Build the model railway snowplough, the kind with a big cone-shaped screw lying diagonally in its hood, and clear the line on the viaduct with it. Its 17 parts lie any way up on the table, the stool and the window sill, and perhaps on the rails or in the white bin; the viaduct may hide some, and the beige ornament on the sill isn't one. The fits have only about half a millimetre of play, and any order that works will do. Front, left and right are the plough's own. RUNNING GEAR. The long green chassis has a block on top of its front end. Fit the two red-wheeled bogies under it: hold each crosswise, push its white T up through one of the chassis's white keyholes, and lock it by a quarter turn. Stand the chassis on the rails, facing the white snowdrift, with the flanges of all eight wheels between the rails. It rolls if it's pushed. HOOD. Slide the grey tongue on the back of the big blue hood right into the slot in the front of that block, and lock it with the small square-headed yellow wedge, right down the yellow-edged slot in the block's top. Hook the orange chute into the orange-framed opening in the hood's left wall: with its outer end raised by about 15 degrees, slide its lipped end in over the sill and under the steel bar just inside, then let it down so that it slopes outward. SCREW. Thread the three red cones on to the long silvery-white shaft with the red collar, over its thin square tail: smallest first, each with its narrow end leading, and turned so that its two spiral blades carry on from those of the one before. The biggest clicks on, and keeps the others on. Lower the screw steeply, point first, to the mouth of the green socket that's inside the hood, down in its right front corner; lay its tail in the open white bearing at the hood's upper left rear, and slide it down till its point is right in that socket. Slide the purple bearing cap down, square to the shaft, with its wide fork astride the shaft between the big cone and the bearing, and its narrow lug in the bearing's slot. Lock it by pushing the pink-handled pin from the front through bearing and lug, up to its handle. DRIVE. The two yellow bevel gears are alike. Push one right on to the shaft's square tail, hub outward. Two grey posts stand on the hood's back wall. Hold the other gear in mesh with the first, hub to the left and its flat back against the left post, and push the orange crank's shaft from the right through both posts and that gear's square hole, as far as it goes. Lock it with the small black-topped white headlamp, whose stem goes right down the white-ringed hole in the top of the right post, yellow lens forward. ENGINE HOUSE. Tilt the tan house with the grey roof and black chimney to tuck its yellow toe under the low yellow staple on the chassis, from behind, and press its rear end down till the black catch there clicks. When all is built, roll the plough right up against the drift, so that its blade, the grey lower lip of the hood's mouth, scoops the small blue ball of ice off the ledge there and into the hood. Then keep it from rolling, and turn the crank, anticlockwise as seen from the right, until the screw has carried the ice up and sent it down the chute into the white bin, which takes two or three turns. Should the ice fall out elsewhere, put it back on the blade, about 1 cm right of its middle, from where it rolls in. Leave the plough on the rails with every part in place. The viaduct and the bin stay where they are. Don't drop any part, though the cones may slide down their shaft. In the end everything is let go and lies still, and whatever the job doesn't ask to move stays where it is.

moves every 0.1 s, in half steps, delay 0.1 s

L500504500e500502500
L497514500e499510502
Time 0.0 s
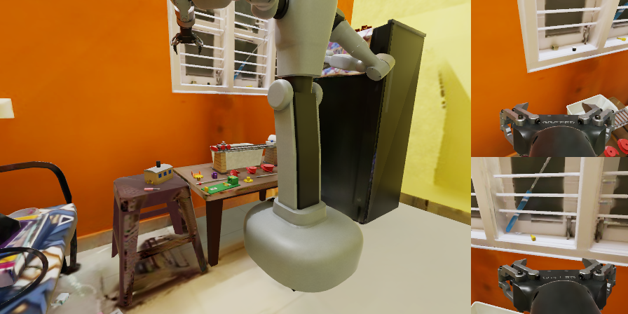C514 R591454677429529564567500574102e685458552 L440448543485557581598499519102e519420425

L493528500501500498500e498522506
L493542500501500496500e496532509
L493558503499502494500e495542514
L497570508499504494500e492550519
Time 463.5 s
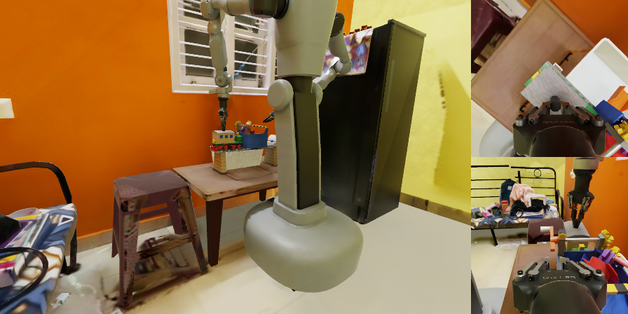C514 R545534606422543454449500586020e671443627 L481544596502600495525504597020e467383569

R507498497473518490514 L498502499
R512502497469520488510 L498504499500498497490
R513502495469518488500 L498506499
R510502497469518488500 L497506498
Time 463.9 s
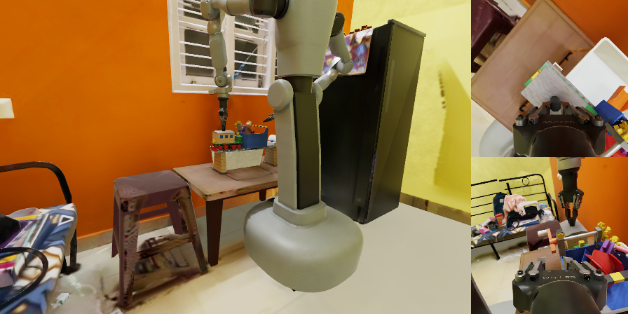C514 R546533605420540456460520590033e672443626 L482545596502600495524504597020e467383568

R511502495469520488500 L497504498
R512500497469520488500 L497502498
R512500494469518488500 L497502498
R509498494469518488500 L498502499
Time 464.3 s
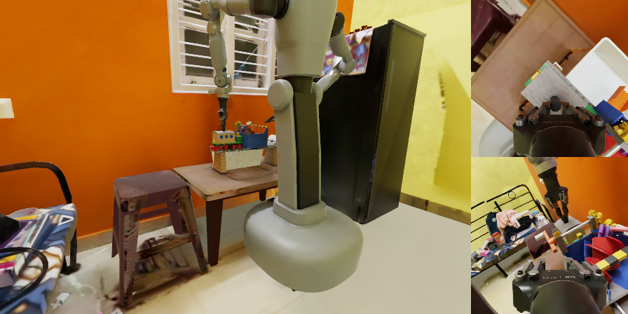C514 R548533604417537459476544587033e675443624 L481545596503600495524504597020e467384568

R509498494469518488500 L498502499
R511498495469518488500 L497502498
R511498495469520488500 L497502498
R509498494469520488500 L497502498
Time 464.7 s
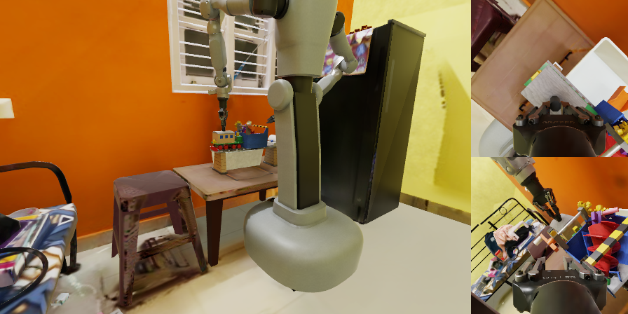C514 R550533603414535463493564576033e677442622 L481545596503600495524504597020e467384568

R510498493468518490500 L498502499
R505498496482510494500 L498502499
R508500496483510493500
R507498497474518491500
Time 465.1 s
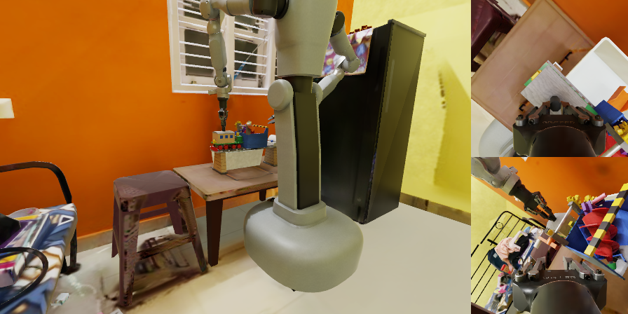C514 R552532602413535466506577563033e679441621 L481545596503600495524504597020e467384568

R506500495483510493500e513502485
R506500495483510493500
R504496501474518491500
R507500493480510493500
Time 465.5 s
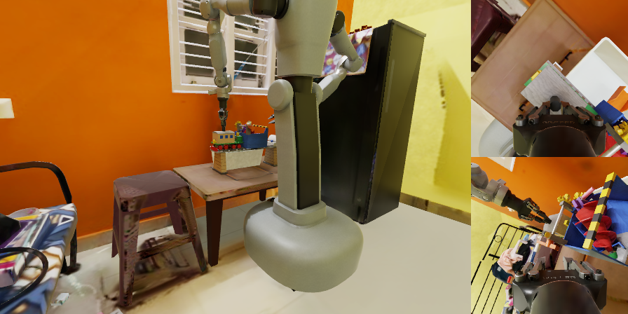C514 R553532602411534470517586549033e681441618 L481545596503600495524504597020e467384568

R506500495483510493500
R506496499474518491500
R506498495482510494500
R507500493481510492500
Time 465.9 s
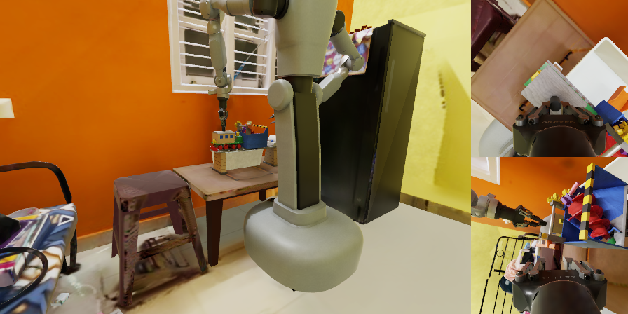C514 R554532601410535473525591533033e683440617 L481545596503600495524504597020e467384568

R507498500474516489500
R506498495482510494500
R502498497
hold
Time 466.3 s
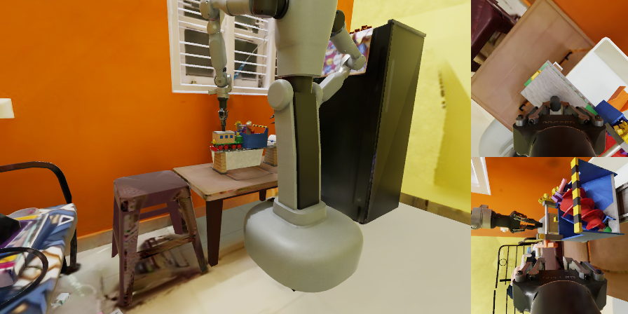C514 R555532600410536475532593519033e685439616 L482545596503600495524504597020e467384568

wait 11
L508502506
L519502511
L524502515
L524502515
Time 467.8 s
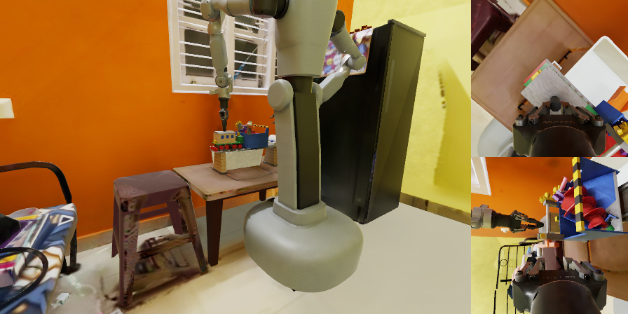C514 R555531600410536475532593519033e685439616 L484545597503600495524504597020e468384569

L524502515
L524502515
L524502515e499510502
L524502515e496512499
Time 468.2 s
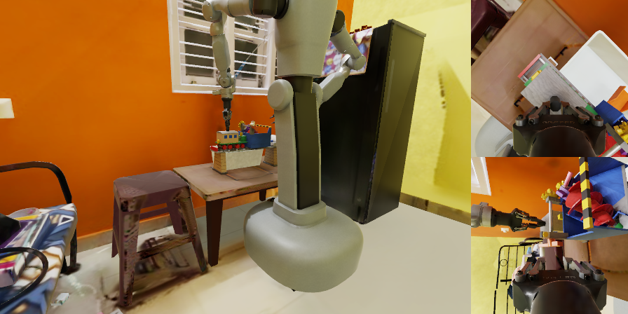C514 R555531600410536475532593519033e685439616 L488545600503600495524504597020e470385571

L524502515
L524502515
L526502516
L522502513
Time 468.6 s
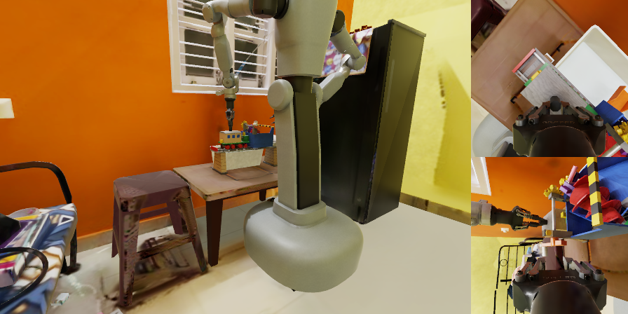C514 R555531600410536475532593519033e685439616 L493545603503600495524504597020e470387572

L521502512e495514497
L519502511e492516494
L517502510
L516502509
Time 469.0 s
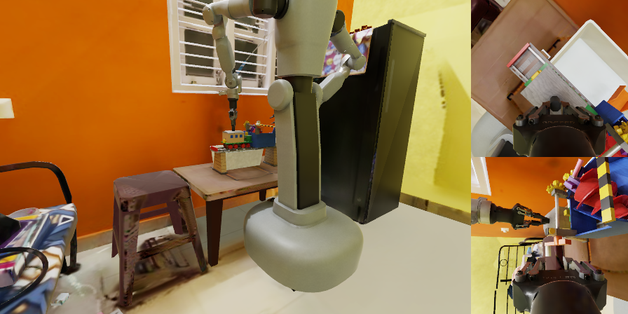C514 R555531600410536475532593519033e685439616 L497545605503600495524504597020e470389572

L516502509
L514502508
L511502505e495512497
L511502505e492512494
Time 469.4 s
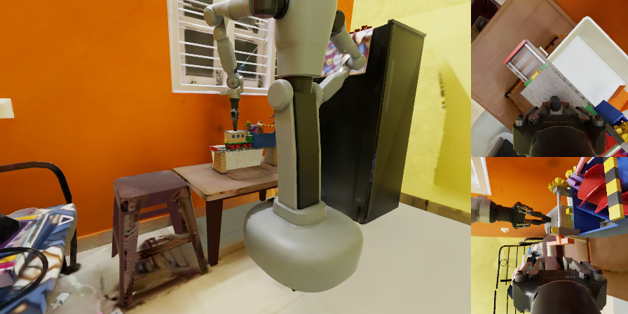C514 R555531600410536475532593519033e685439616 L500546607503600495524504597020e471390573

L508502503
L508502503
L508502503
L508502503
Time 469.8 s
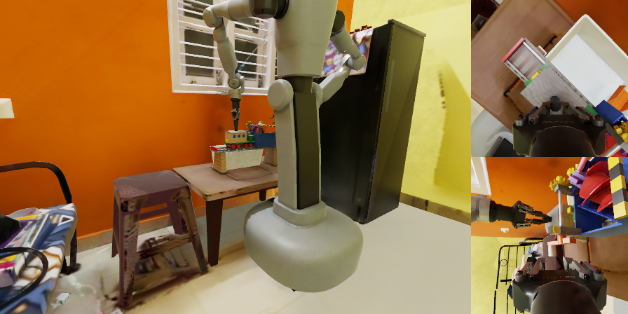C514 R555531600410536475532593519033e685439616 L501546608503600495524504597020e470391573

L508502503
L508502503
L508502503e495508497
L507502505e495510497
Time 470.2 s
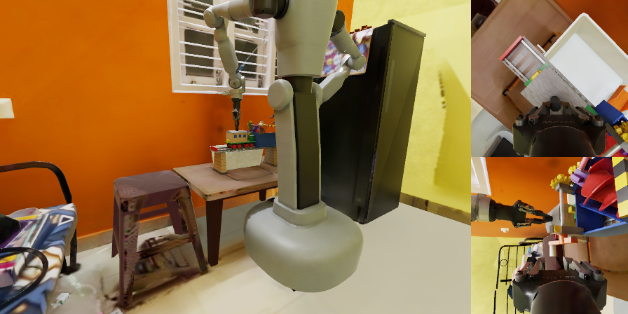C514 R555531600410536475532593519033e685439616 L503546609503600495524504597020e471392573

L508502503
L506502502
L506502502
L509502504
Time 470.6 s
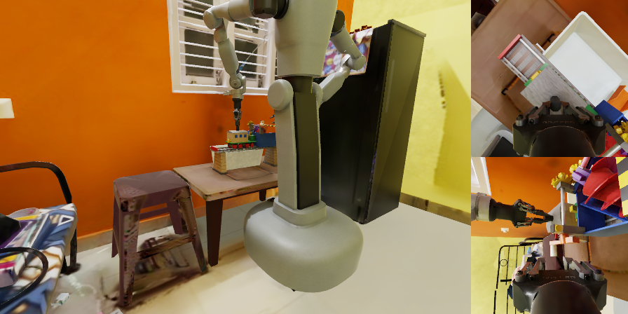C514 R555531600410536475532593519033e685439616 L504546609503600495524504597020e470393573

L508502503
L507502505
L507502505
L508502503
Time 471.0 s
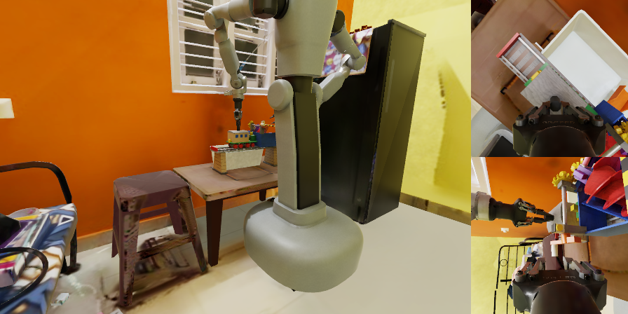C514 R555531600410536475532593519033e685439616 L505546610503600495524504597020e471393574

L503502502
Le495506497
Le493506495
hold
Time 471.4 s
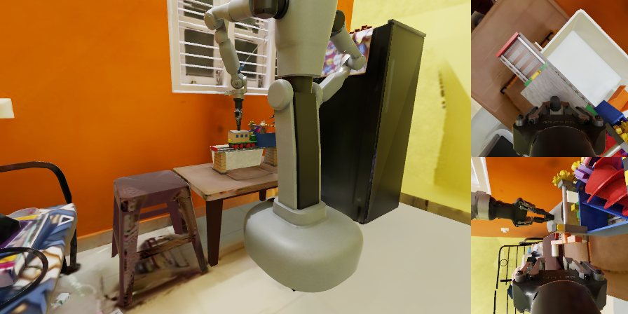C514 R555531600410536475532593519033e685439616 L506546611503600495524505597020e471394574

hold
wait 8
R483508496508500489500
R469514492515500476500
R455504487514498480500
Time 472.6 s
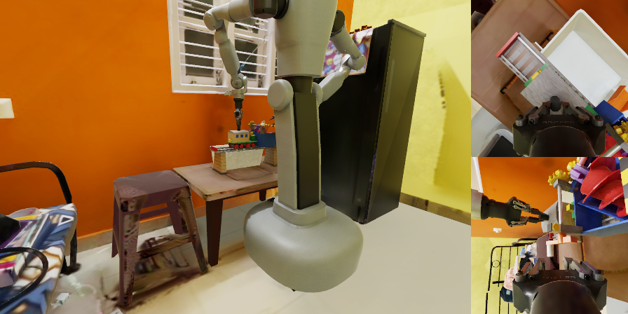C514 R554534600413544477539589522033e684439616 L506546611503600495524505597020e471394574

R455500487510498485500
R468500490506498492500
R473500493
R480510498
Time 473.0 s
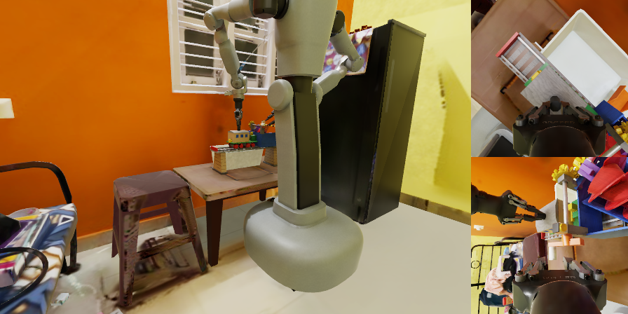C514 R548535598418553479547584528033e682441617 L506546611503600495524505597020e471394574

R482510497
R485510497501500498500
R487508498
R488508496
